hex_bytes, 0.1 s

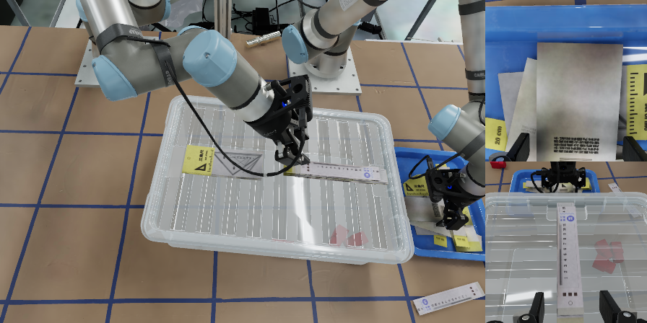R 165 563 353, 65 76 -4, -7 0 -100, 56. L 601 812 318, 8 100 -3, 9 2 100, 88. Camera 830, 5 87 49, 100 -6 0

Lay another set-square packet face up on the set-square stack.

7FF8017F98008008005D18008008008008008004CB
